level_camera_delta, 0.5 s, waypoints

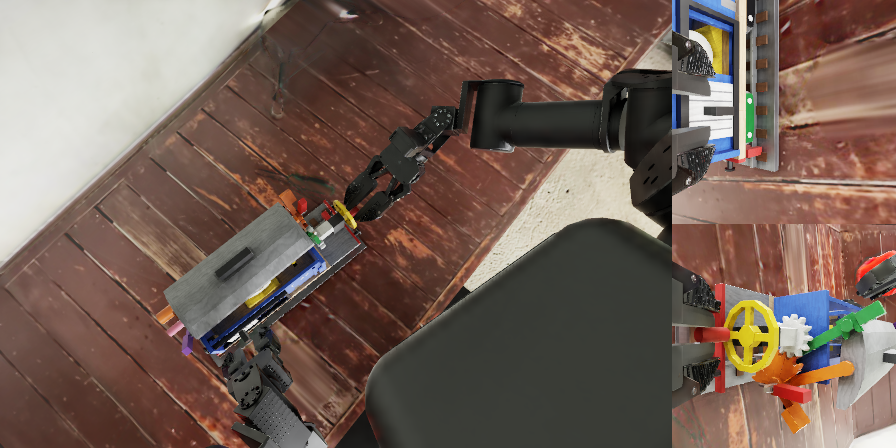R 41 862 270, -66 51 -55, -63 1 77, 14. L -156 808 0, -32 87 38, -77 0 -64, 27. Camera 953, 0 96 27, 100 0 0

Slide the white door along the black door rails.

R507491487500499501486 L499500500500500500501
